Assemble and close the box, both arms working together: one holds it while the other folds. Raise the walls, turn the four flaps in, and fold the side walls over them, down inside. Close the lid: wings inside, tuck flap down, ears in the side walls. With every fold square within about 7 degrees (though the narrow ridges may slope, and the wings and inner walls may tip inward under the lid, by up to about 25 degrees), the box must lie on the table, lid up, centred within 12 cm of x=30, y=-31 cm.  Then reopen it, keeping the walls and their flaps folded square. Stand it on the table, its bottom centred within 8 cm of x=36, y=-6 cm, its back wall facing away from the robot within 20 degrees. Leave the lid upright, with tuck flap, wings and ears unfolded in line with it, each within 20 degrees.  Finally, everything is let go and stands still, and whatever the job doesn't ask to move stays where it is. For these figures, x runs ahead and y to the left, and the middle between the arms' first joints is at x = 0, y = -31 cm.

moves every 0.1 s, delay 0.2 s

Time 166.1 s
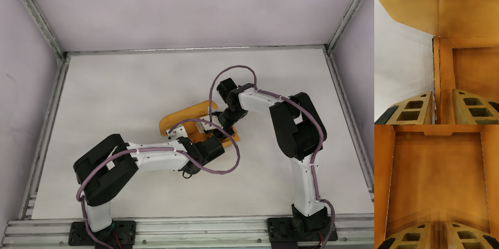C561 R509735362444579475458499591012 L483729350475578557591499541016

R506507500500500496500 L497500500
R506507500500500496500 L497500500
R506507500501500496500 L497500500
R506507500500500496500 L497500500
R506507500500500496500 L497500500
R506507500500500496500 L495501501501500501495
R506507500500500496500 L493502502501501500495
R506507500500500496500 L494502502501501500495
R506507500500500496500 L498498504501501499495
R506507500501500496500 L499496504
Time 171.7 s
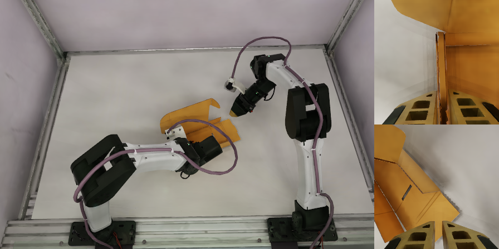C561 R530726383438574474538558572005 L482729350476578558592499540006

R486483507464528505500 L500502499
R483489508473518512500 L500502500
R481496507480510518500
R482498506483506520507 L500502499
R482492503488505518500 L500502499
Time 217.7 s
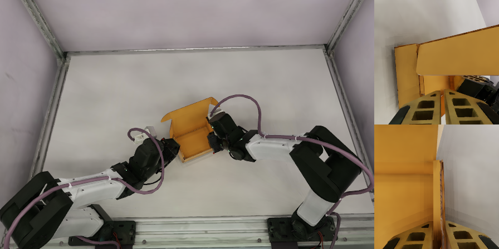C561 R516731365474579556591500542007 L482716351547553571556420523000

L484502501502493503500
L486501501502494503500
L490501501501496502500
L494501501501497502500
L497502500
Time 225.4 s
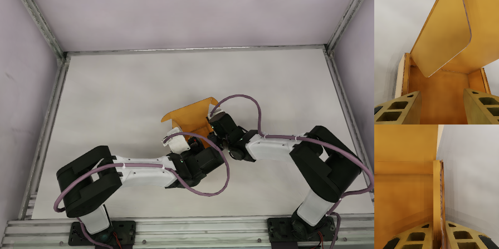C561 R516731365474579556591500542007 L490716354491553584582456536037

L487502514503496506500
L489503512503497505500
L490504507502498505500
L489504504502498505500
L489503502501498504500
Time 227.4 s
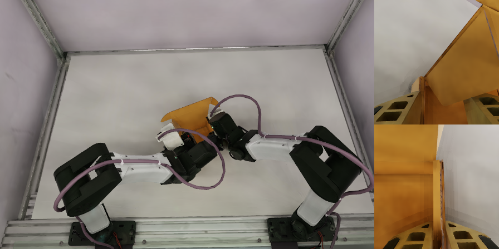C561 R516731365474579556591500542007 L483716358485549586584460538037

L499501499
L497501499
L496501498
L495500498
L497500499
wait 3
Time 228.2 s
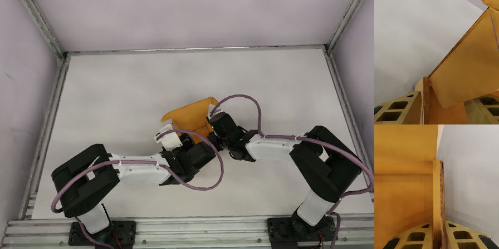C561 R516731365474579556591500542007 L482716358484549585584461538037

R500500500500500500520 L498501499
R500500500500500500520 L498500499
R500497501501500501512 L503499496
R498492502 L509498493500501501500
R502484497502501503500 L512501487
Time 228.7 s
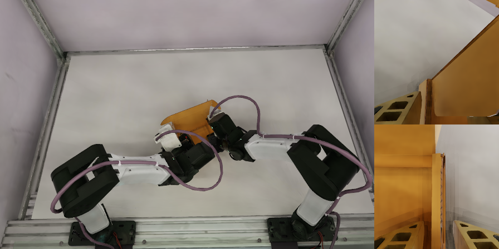C561 R516733364475580554591500542025 L481717357484550585584461538037

R505476492501501505500 L514503483
R508469488501502506500 L512506482499500502495
R509462487501502508500 L506509483498500504495
R518465500497502507495 L499511488495499510495
R528472510493501506495 L497511491493499516500
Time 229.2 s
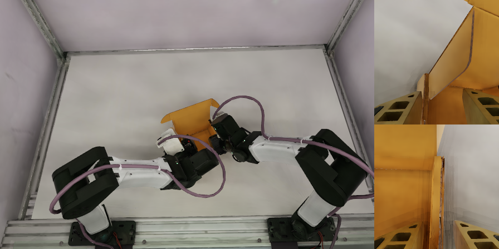C561 R518730361474581553591502542026 L483716353485549586584460537034

R535478518489500504495 L498511494490499521500
R532475520489497504495 L499511495489499525500
R524475517490495502495 L498513495487499528495
R521481513489494500495 L495513494486500530495
R510489504492494499495 L493512493489500524500
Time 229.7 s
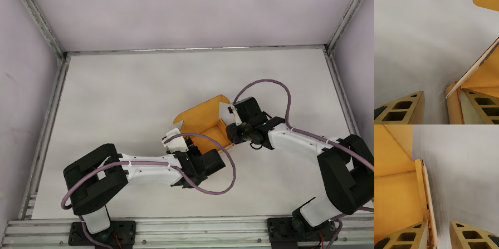C561 R533723366474586544593510534018 L484717353476552582588476541030

R510496502491495497495 L491513494492500517500
R511498501491496497495 L491515495495500512500
R513494508492497497500 L494516497497500509500
R509492508496498498500 L496515497497500508500
R506492506497497499495 L497515498497500507500
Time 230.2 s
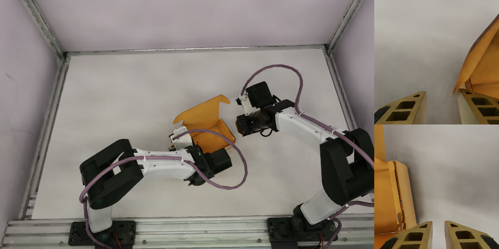C561 R540722369476592532593512534009 L483719352466554577590495543027

R505493504497497499495 L497514498498501506500
R506493507497498499500 L497515498498501506500
R506492509498498499500 L497516499498501506500
R505492508498498499500 L497516499498500506500
R505492508498498499500 L496517499498500506500
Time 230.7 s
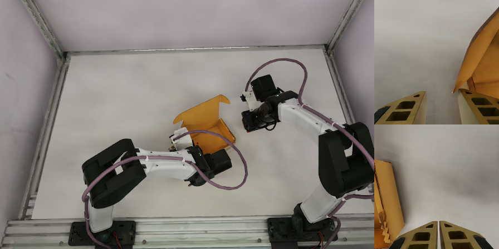C561 R544722371479594526594511533000 L483720352466554577590496543027

R504493507498498500500 L496516499497500506500
R502493505 L496515499498500506500
R500493504 L496514499498500506500
R498492504 L496514498497500506500
R497492505 L495513498497500506500
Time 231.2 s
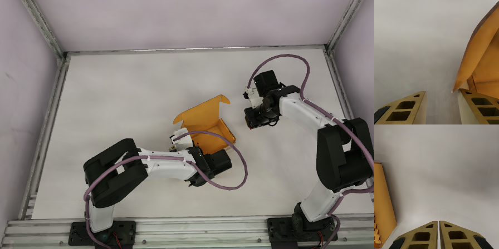C561 R547722372481596522594511533000 L483721352466554577590496543027

R497492506 L495512498497500506500
R497493506 L496510499498500505500
R498496504 L497506499498501504500
R499499502 L498502499
R500500500 L498500499
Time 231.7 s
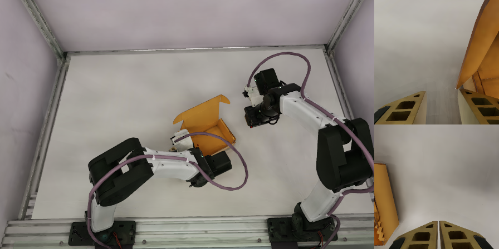C561 R546720373480595523593512534000 L483724352464554576590500543027

L498500499
hold
hold
hold
hold
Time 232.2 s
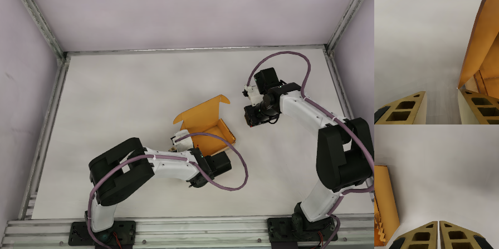C561 R546720373479595523593512535000 L482725352464553576591502542027

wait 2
R492498495507498501510 L494497489
R484496489514495503510 L487494479
R478493483520492505516 L486491478500499492495
R472483487527490507509 L492484483501498482495
R469480499529493507511 L499481489501498473492
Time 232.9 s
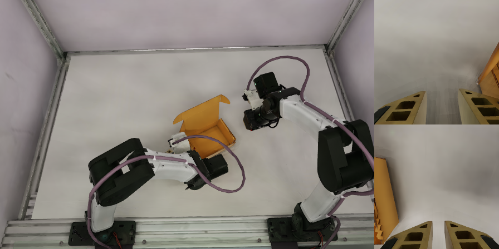C561 R546723369479595523592512537011 L478726350461553575590506542026

R469483504528497506507 L503484492500498469493
R469488505525500505510 L506489493499498468492
R472490504524503504506 L508491494499498467500
R481486509521505504500 L509493500498501467495
R489483513517506504500 L511494505498504466500
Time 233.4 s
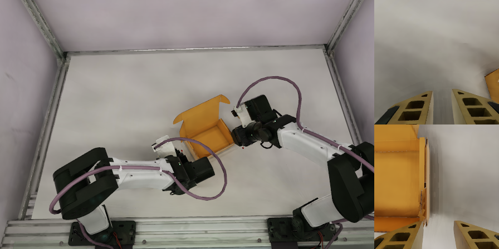C561 R535723361470587539586508550028 L472721345473560575589486543013

R495486518514506505500 L514493509498507466500
R496492517512505504500 L518492510498510467500
R496499515510505503500 L522489511499512466500
R496505514508504502500 L524487511500514466500
R497506512507504502500 L525485511500515466495
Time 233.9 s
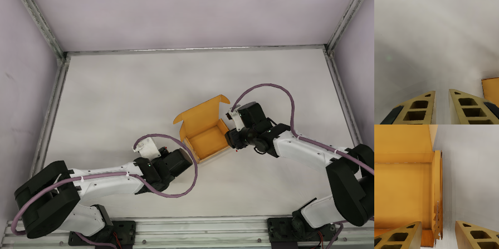C561 R531722362469582547587505549029 L467722345492568572581462545009

R499503509506504502500 L527483512501515466495
R499498507507503502500 L532481513503517466500
R499496508507503502500 L536480513505520466500
R499497507506503501500 L538478513506521467500
R500497506506503501500 L539474513508520468500
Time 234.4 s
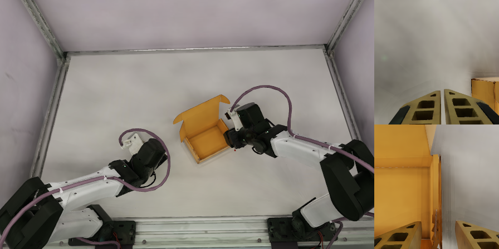C561 R530725363468581549587505549029 L466724348517571568569442543000

R500497505505503501500 L539471512509519471500
R499497504504502501500 L537473511509518473500
R497495504503501501500 L534474511509518473500
R497495503 L531474511509517475500
R498497501 L529472509510515479500
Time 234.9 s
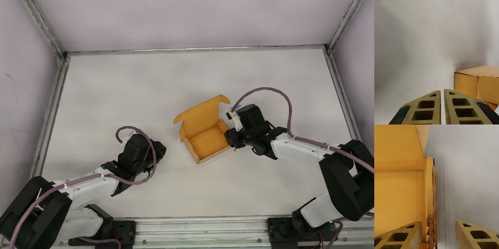C561 R531725365470579553589503546029 L470725351542564564557426536000

R499498500 L527469506511513484500
R499498500 L524469505511510487500
L520473504510508489500
L517476504509507491500
L516477503508507491500
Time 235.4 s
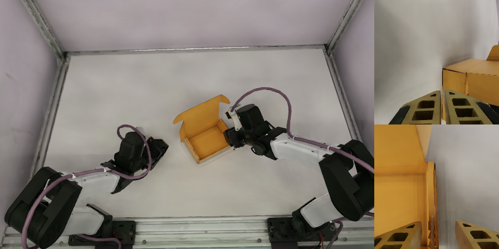C561 R530724365470579554589503546029 L473724353553557562550419532000

L515479503507506492500
L512482503506505494500
L508486503505503496500
L505490503504502497500
L503493503503501498500
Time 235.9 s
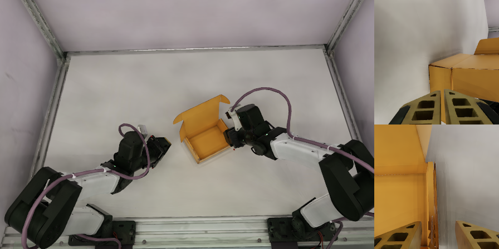C561 R530724365470579554589503546029 L476721353560551561546415526000

L501496502
hold
hold
hold
hold
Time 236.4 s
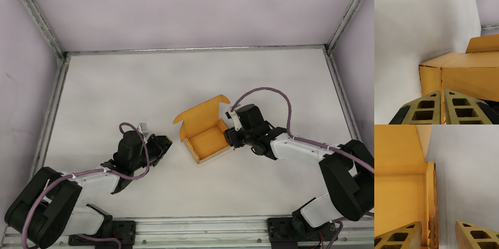C561 R530724365470579554589503546029 L478718354562548562544413522000

R497504502
R495508503500498500500
R493511504
R493513505
R493513505
R494512506501498500495
R494512506502498501495
R494513506501499500495
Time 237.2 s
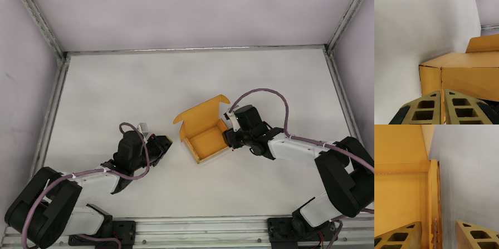C561 R529726365470579553588503547029 L478718354562548562544413522000

R495515505501499500495
R496514503500499500495
R498511503
R499509502500499500495
R499510501500499499495
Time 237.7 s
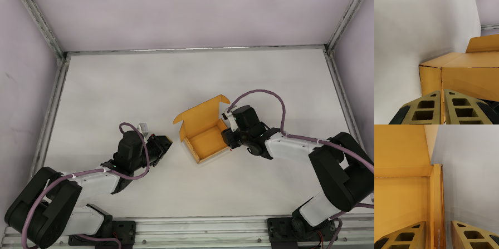C561 R528728367469578554588503547021 L478718354562548562544413522000

R499510501499499499495
R500510501499499499495
R500509500499499499495
R500505500500499500495
R500502500
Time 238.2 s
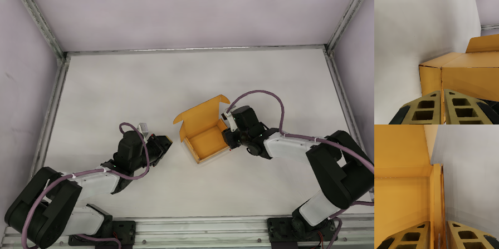C561 R527730367469578554588503547012 L478718354562548562544413522000

R501502499
R501503498
R502504498
R502503498
R502503497
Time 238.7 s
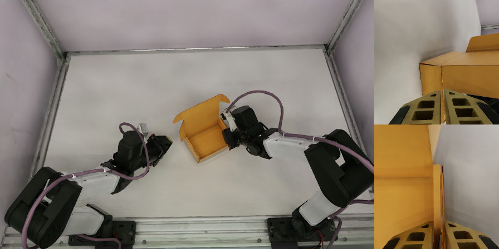C561 R527730368468578554588502548007 L478718354562548562544413522000

R501503497
R501503497
R501503497
R501503497
R501503497
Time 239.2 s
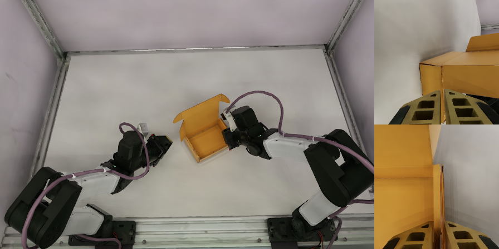C561 R527730368468577555588502548007 L478718354562548562544413522000

R502503497
R501503497
R501503497
R501502497
R502502497
R502502498
R501502497
R501502497 L510500505500498501500
R501502497 L520501510501496501500
R502502498 L525498509503494500500
R502502498 L529489507506492498500
R501502497 L526481509510488497500
R501502497 L523479513511486496500
R501502497 L517479515510487496500
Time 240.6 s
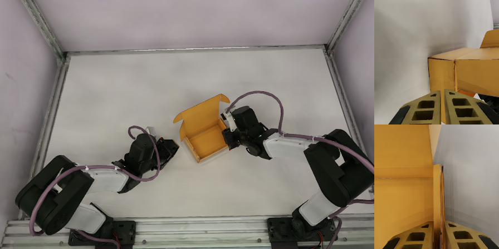C561 R527730368468577555588502548007 L483724352558554562550417526000

R501502498 L514480516509488495500
R501502498 L513480515508489495500
L515481513508491495500
L514482511507493495500
L514483511506494495500
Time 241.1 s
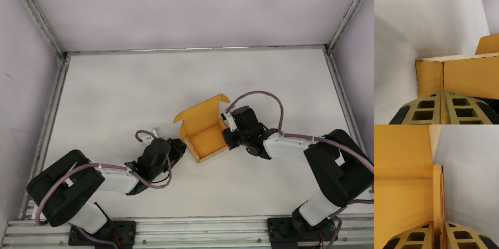C561 R527730368468577555588502548007 L488723354549551571549417525000

L515483511505496494500
L515484510504497494500
L513484507504498494500
L512485505504498494500
L511485504503499494500
